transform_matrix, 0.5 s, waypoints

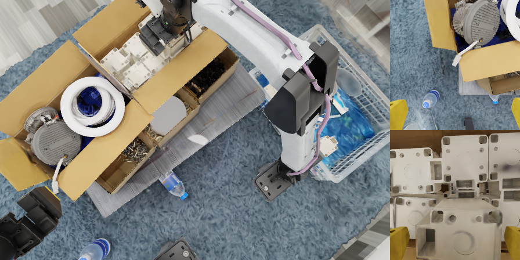R 469 -161 430, 34 6 -94, 14 -99 -1, 87. L 276 275 560, 47 1 -88, -1 -100 -2, 94. Camera 148 -3 996, 15 -11 -98, -61 -79 0
right matrix: 0.928 0.144 0.345 0.469 0.132 -0.990 0.059 -0.161 0.350 -0.009 -0.937 0.430; gripper: 0.087
left matrix: 0.885 -0.005 0.466 0.276 -0.013 -1.000 0.014 0.275 0.466 -0.018 -0.885 0.560; gripper: 0.094

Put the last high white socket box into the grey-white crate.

right matrix: 0.938 0.134 0.320 0.471 0.126 -0.991 0.044 -0.161 0.323 -0.001 -0.946 0.418; gripper: 0.088
left matrix: 0.885 -0.005 0.466 0.276 -0.013 -1.000 0.013 0.275 0.466 -0.018 -0.885 0.560
